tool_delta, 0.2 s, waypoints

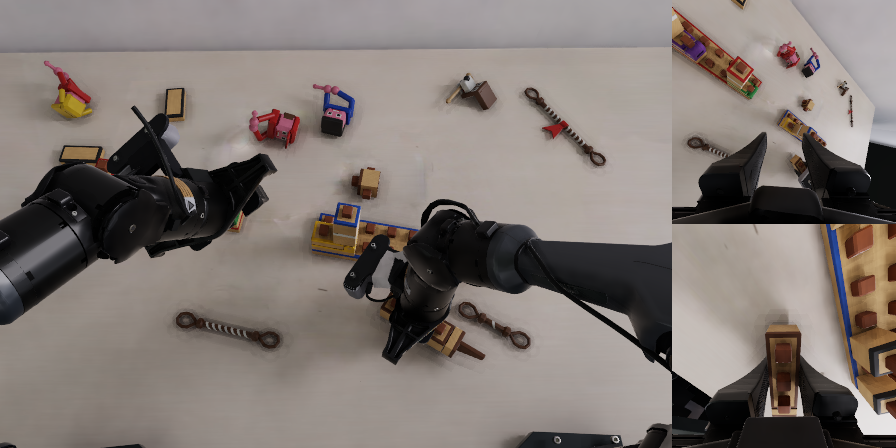R 110 671 210, 3 100 -2, 55 0 83, 31. L -110 510 296, 30 82 49, 80 -50 34, 46. Camera 698, 0 88 47, 100 0 0

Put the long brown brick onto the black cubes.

R496514460499501488469 L500499500500500501501
